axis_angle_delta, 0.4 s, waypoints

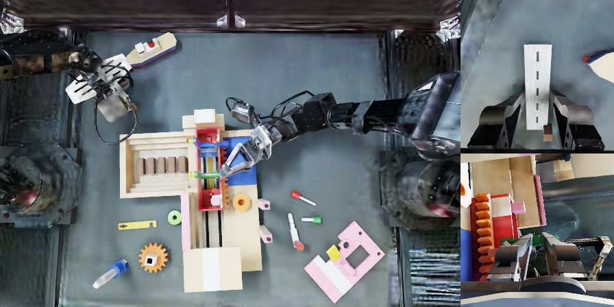R 32 9 125, -56 82 7, 13 0 99, 13. L 241 297 17, -2 -2 -100, 56 -83 0, 31. Camera 0 1 699, 12 0 -99, 1 -100 0

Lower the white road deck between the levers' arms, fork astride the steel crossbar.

right gripper: 0.0
left position: 0.0 -0.3 3.4; rotation: -0.38 -0.91 -0.18 0.2; gripper: 0.0
